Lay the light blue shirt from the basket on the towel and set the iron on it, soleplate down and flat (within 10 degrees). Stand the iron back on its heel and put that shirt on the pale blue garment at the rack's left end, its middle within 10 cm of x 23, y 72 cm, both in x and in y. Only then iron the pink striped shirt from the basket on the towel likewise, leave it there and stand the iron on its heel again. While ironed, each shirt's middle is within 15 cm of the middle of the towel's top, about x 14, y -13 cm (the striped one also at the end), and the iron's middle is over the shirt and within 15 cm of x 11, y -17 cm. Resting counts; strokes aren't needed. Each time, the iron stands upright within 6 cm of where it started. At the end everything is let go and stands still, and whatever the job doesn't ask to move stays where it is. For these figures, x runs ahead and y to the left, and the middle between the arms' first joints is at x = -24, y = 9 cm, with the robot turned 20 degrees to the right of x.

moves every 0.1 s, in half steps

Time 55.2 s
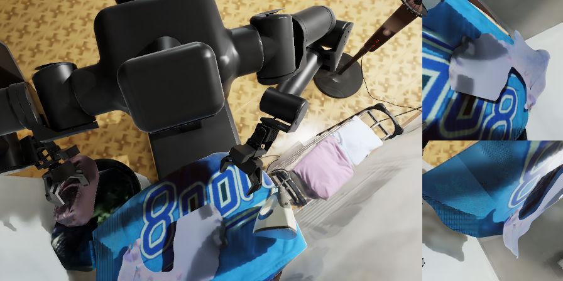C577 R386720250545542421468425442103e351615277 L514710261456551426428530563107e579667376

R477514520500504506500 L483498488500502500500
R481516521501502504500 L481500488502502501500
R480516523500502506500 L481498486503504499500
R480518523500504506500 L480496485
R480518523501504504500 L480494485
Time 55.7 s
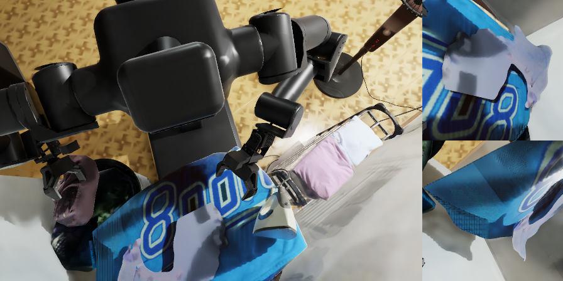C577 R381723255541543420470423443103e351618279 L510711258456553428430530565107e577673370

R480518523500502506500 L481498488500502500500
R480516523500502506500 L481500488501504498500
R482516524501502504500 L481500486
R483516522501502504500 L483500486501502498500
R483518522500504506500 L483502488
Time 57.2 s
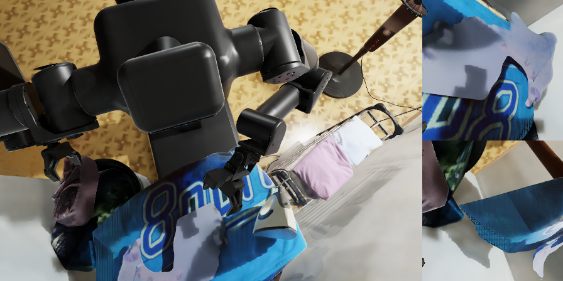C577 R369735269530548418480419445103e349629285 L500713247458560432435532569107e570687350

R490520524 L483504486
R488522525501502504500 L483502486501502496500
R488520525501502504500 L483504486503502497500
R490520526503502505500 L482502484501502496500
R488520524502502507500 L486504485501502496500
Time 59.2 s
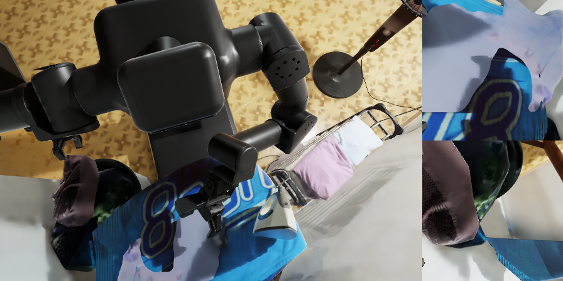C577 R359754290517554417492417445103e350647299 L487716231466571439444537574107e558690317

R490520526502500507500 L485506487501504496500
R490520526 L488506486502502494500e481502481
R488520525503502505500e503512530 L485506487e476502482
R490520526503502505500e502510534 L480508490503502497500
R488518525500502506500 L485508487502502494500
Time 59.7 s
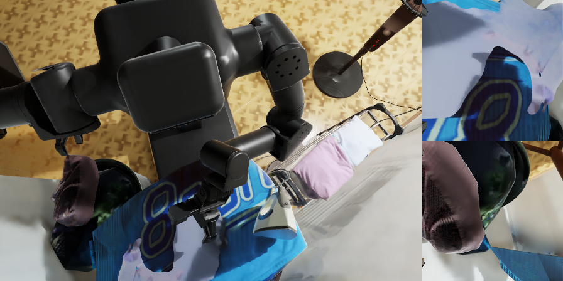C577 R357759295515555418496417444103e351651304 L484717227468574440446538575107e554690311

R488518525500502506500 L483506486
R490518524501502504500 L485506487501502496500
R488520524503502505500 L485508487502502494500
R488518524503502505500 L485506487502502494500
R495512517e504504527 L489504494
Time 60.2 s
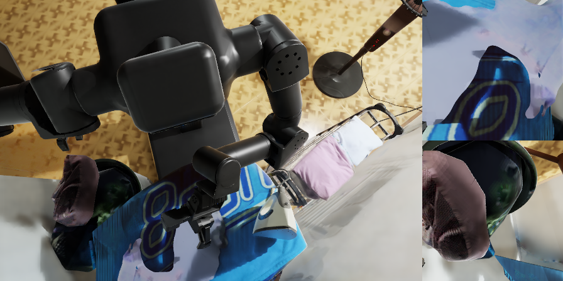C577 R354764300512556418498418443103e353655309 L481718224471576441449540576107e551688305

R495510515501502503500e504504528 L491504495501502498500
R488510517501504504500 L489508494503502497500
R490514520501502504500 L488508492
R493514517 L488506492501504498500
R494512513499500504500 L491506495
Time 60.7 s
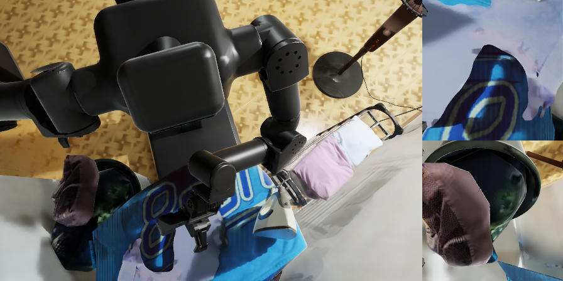C577 R352766304509557418500418443103e355657314 L479719221472577442450540577107e549687302

R494510511 L493506496501502496500
R497508510501502503500e505502523 L491506495
R497508510e503498524 L491506495e486502498
R492506512 L492506498e487504500
R494506513501502503500 L491508501503502499500
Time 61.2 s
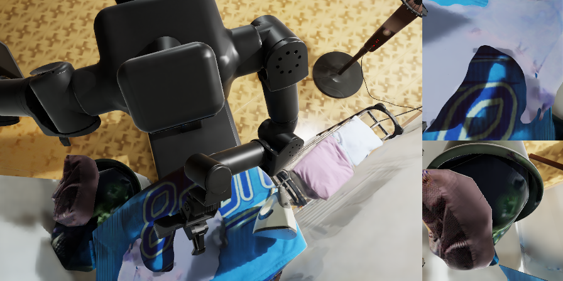C577 R352769306508557418501418443103e356658318 L477719220473578443451540578107e547687300

R495506509 L494508500
R495506509499500502500 L495506496
R495508509 L494506498501502498500
R498508508499502502500 L492506498
R498508508e506500521 L492506498503502499500
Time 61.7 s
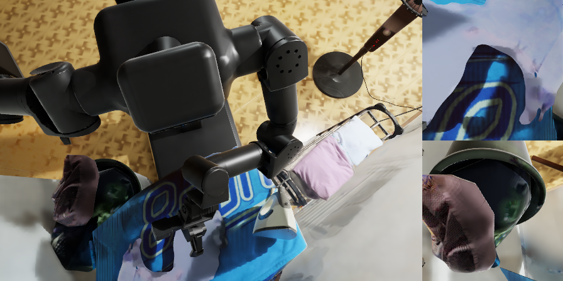C577 R351770308507557418503418443103e357660320 L476719219474578444452540578107e545686298

R498506508501500503500e505500523 L494506498
R490504512 L495506496501500498500
R492506512501502503500 L494508498
R496504507 L494506498
R499502502 L498504499
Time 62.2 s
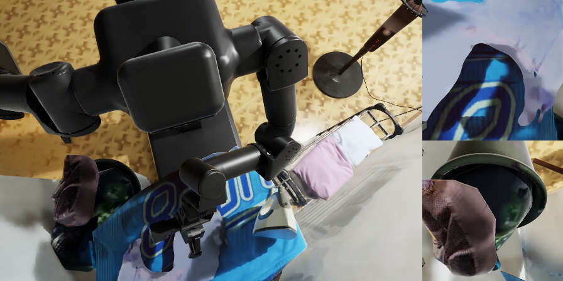C577 R350771310506558419504418442103e358660323 L475720218475579444452540578107e544686297

hold
L499504502
L499504502
L499504502
L499504504
L501504503
hold
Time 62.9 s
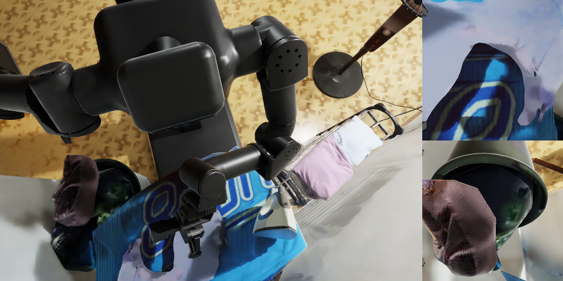C577 R350771309506558419504418442103e358660323 L475720218475579444453540578107e544686297

hold
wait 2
L497510497501502498500
L492524491
L492534487
L490528491
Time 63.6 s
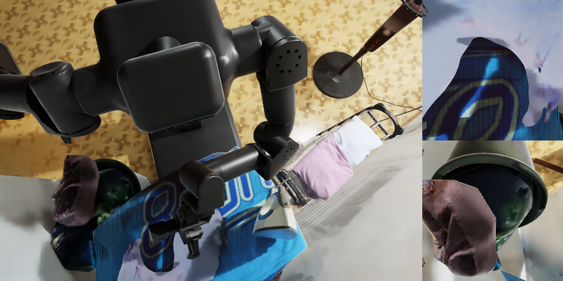C577 R350771309506558419503418442103e358660323 L474725216475579445454541579107e543686298

L500522485504498501500
L507518479
L512518476503498503500
L511518478
L509516484504500501500
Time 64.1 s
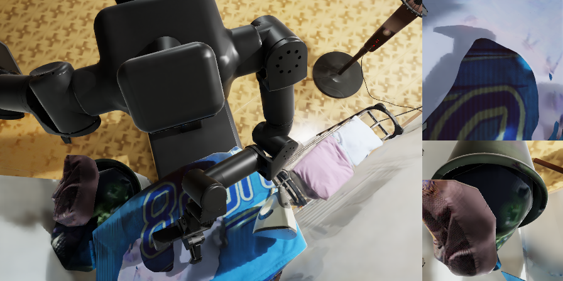C577 R350771309506558419503418442103e358660323 L475730212473580446453538580107e542686298

L507512485506500502500
L510508482
L514508481504498501500
L515508486
L515510486504498499500
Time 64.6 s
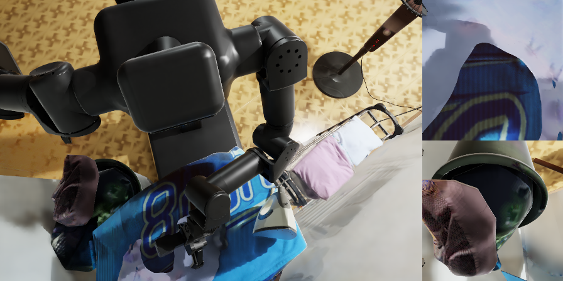C577 R350771309506558419503418442103e358660323 L476731208471581449453535581107e543685296

L514510488506498502500e509488486
L516510488e511488485
L519504493504498499485
L518502502505498497485
L515500505504498499471
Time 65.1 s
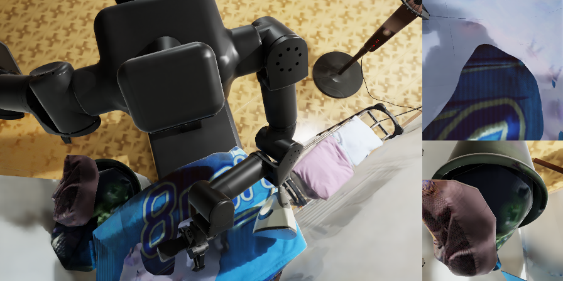C577 R350771309506558419503418442103e358660323 L477730207470581451452532582101e544683294

L514498509504498499474
L514500509504498499460
L513504511503498497463
L513510512505498497460
L513512512505498497460
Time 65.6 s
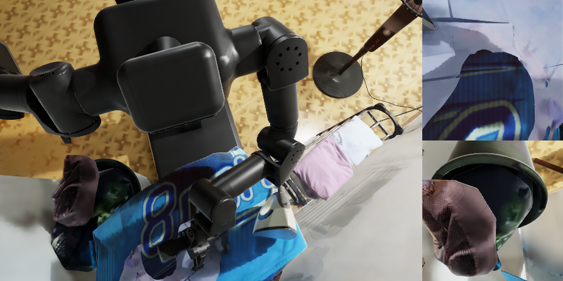C577 R350771309506558419503418442103e358660323 L478727207470581449452533581084e546683293

L513516512505498497460
L512518514507500498460e512494495
L510520514507500498460e512494495
L507522517507500498460
L504528520509500499460
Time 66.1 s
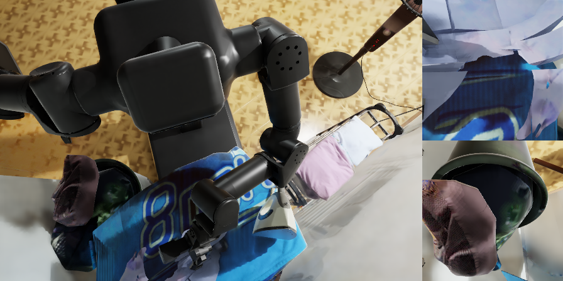C577 R350771309506558419503418442103e358660323 L480724205471579446451536579051e548682293

L501532523511500499460
L498538533515502499460
L499536531515502499460
L499536531515502499460
L497536529513502498490
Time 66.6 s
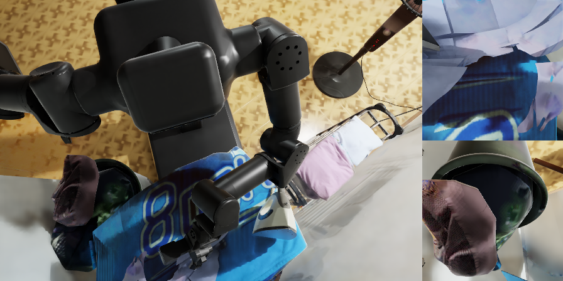C577 R350771309506558419503418442103e358660323 L480723205471579446451536580043e548681292

L499536529513502500490
L499534531513502500490
L499534531513502500490
L499534531513500500490
L499534529513500498490
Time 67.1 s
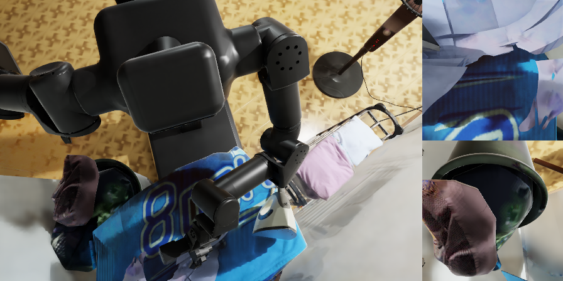C577 R350771309506558419503418442103e358660323 L480723205471579447451535580043e548681292

L499534529513500498490
L500500500500500500490
hold
L501504504
L503502505
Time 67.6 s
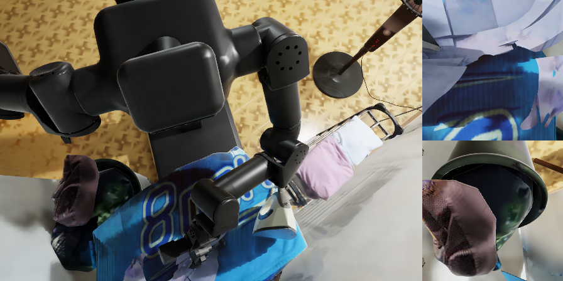C577 R350771309506558419503418442103e358660323 L480723205470579446451536579042e548681292

L503504505
L501506504
L501506504
L501506504
L501506504
L501504504
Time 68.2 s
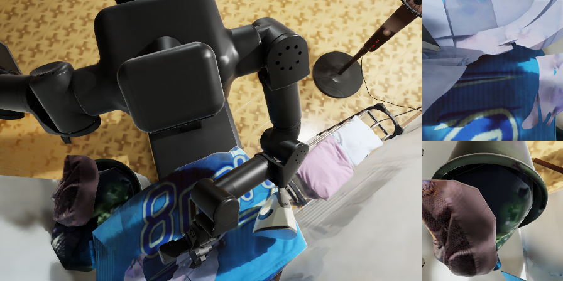C577 R350771309506558419503418442103e358660323 L480723205470579447451535580042e548682293

L501504503
L501504503
L501504503
L494474540498508514490
L486442577493516527490
L484424589488518532490
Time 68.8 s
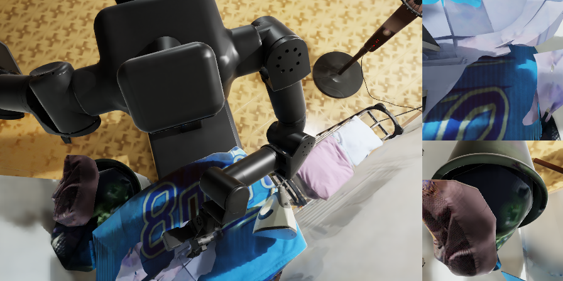C577 R350771309506558419503418442103e358660323 L478717216457574448453531583042e555684301

L485416586485516533490
L485418587487518536490
L487420588487518534490
L499424590488516532490
L506426594490514532490
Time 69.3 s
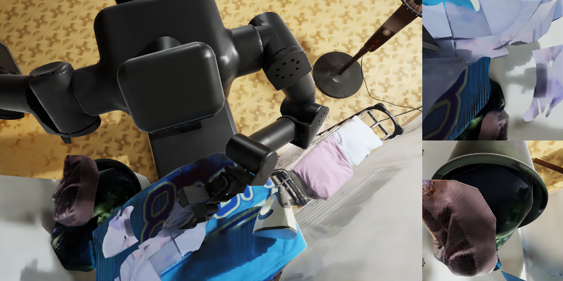C577 R350771309506558419503418442103e358660323 L474697240429552452460526588041e567688323

L515454566495508522490
L516478535498502512490
L515484519498500508490
L512480521496502507490
L512480521496502507490
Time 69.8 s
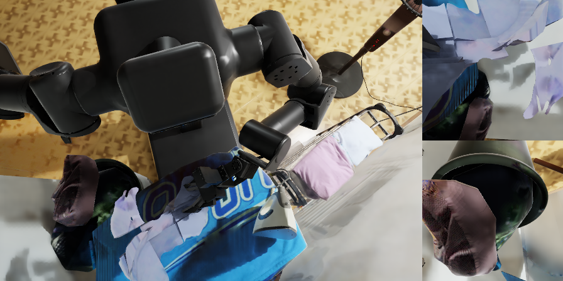C577 R350771309506558419503418442103e358660323 L477693250422544455461521589041e573686337

L514480521496502507490
L514480521498502508490
L515482519498502508490
L510484509
L512488510
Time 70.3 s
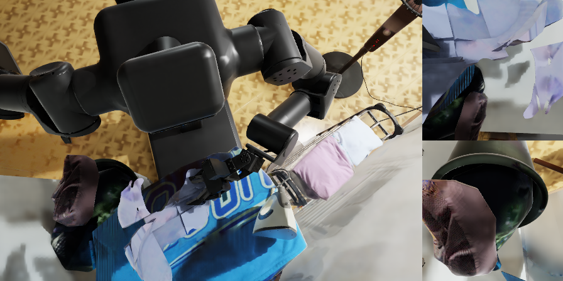C577 R350771309506558419503418442103e358660323 L479691256419541457462519590041e576683344

L513486512497500503490
L513488511
L514490509497500503490
L512488510
L512488508499500504490
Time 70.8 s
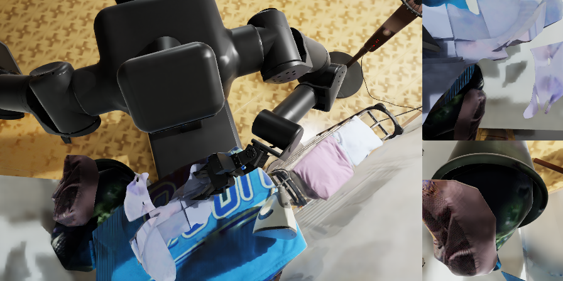C577 R350771309506558419503418442103e358660323 L482691259418539458462517591041e579680349

L510488507
L510488503
L507488504
L507488504497500503490
L507488504
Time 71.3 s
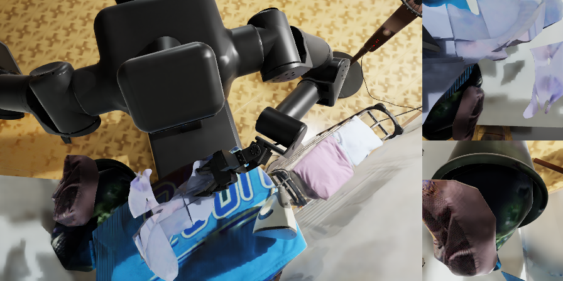C577 R350771309506558419503418442103e358660323 L484690262417538459462516591041e580678352

L508490502
L508490502
L507488504497500503490
L507488504
L508490502
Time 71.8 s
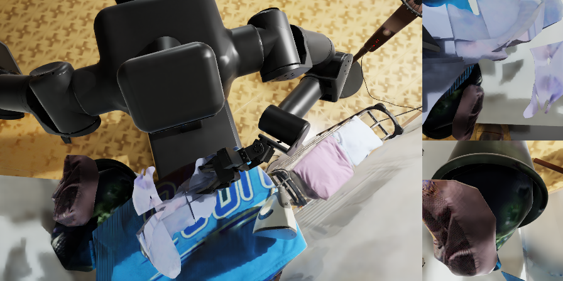C577 R350771309506558419503418442103e358660323 L486690263417538459462514591041e582676355

L508488502
L507488504497500503490
L506488502
L503492497
L501492496
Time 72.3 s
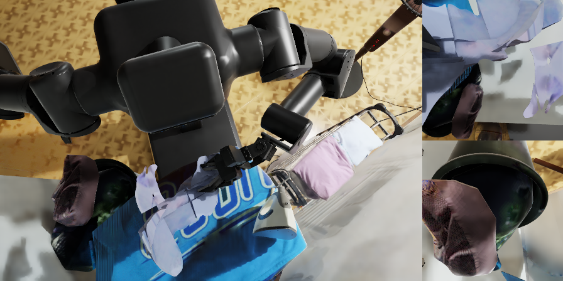C577 R350771309506558419503418442103e358660323 L487690265416537460462514591041e583675357

L501490496
L501490496
L499490496
L499492497
L501494498
L501496498
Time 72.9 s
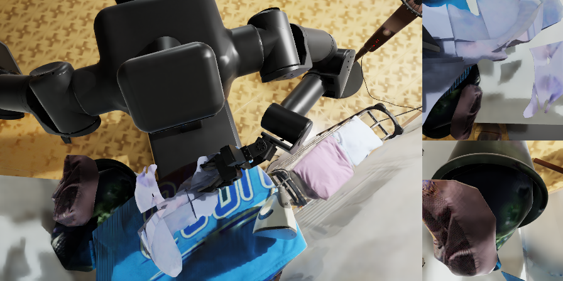C577 R350771309506558419503418442103e358660323 L487689264416536459462515591041e583674357

hold
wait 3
L508500507
L516500516501502503490
L521502521505502504490
L524506522505500504490
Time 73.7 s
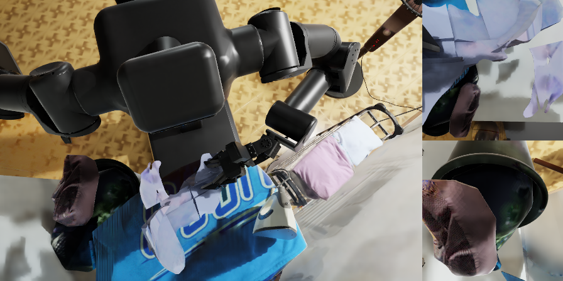C577 R350771309506558419503418442103e358660323 L490688267415534460462514592041e585670361

L524508524
L522508524506500502490
L522508524505502504490
L522506522505502504490
L516510516
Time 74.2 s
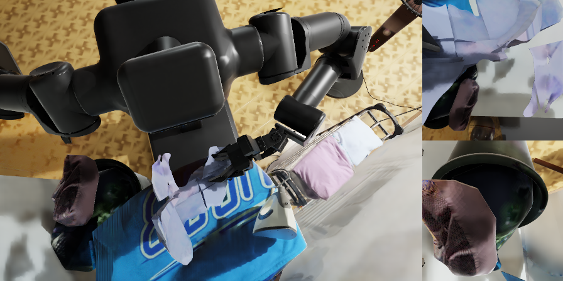C577 R350771309506558419503418442103e358660323 L495688272414532461462511592041e589662367

L516506516
L519504521503502503490
L522506524505502504490
L522508524505500504490
L522506524505500504490
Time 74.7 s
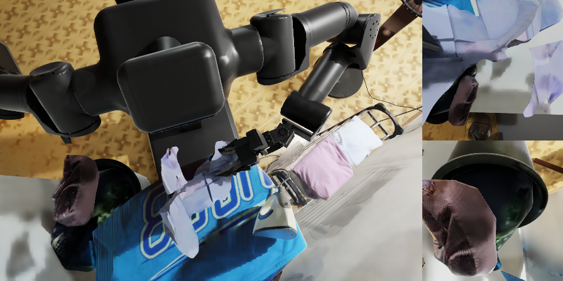C577 R350771309506558419503418442103e358660323 L500687277413530462463508592041e591655371

L522508524508502502490e510464516
L522508524506502502490e508466515
L522506524505500504490
L515506517
L516506516
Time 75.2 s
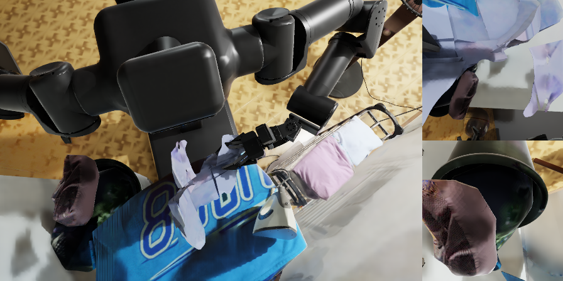C577 R350771309506558419503418442103e358660323 L504688282412529464463505593041e591649376

L519504519504500501490
L522506522506500502490
L523506520505500504490
L523504520
L525504521506498502490
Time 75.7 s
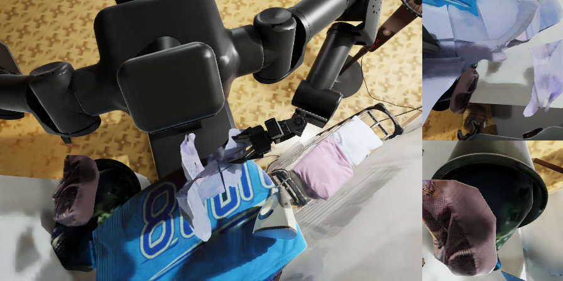C577 R350771309506558419503418442103e358660323 L509688287411529465464502593041e587646382

L525506521506500502490
L523504520505500504490
L515504513
L517504512504498499490
L522506516
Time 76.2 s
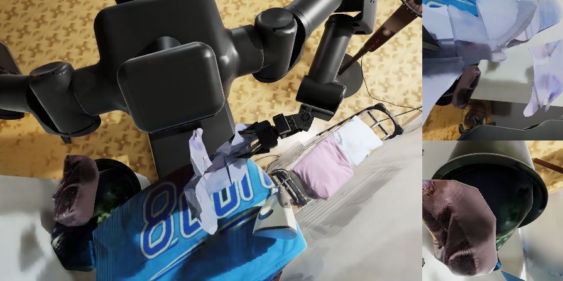C577 R350771309506558419503418442103e358660323 L514688291410529466465499594041e584643387

L524506518504498499490
L526506519507496498490
L526506519505496497490
L523506520504498499490
L525506521
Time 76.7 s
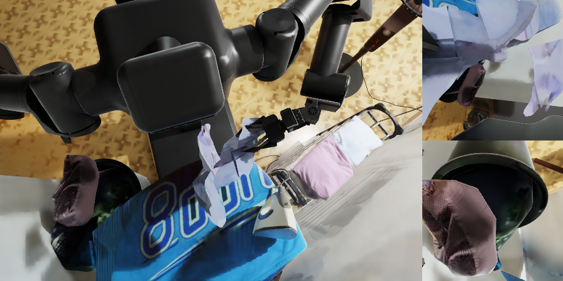C577 R350771309506558419503418442103e358660323 L520689296411531466464497593041e580640392

L526506519506498500490
L517504512
L518506510505498497490
L523508514506496495490
L526510517506496494490
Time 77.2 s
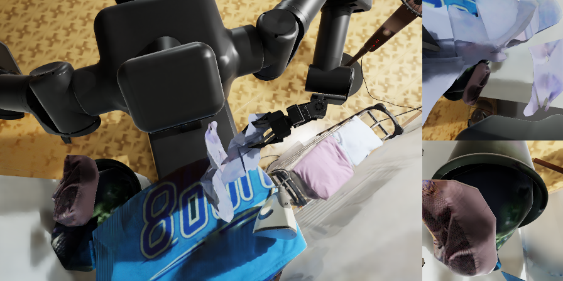C577 R350771309506558419503418442103e358660323 L525691299413535466462495592041e577638396

L527510519506496494490
L528508517506496495490
L526508517506496495490
L526508517506496495490
L526508517506498494490
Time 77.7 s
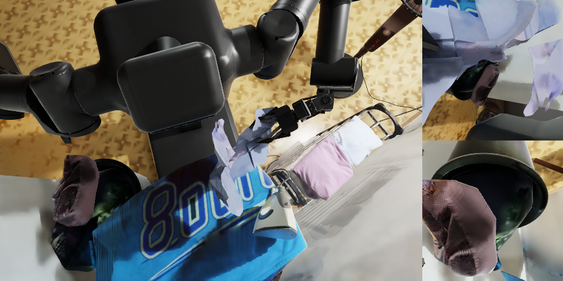C577 R350771309506558419503418442103e358660323 L531692303415540466459493591041e573635399

L519508512504498495490
L520508510504496495490
L523510514506496494490
L527510515507496492490
L526510517507496492490
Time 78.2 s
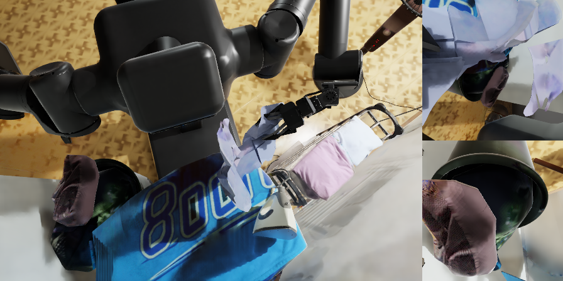C577 R350771309506558419503418442103e358660323 L536694306419547465457492590041e570632401

L528510517507496492490
L528512517507496492490
L529512515505496491490
L523508514504496493490
L521508513506496494490
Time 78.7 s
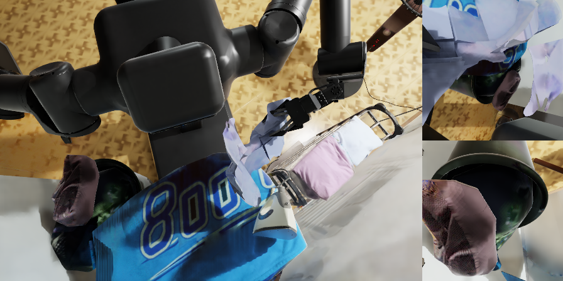C577 R350771309506558419503418442103e358660323 L542696309424554465454492588041e567629404

L525510514507496492490
L526510517507496492490
L526510517507496492490
L528510517507494492490
L528510517505494491490
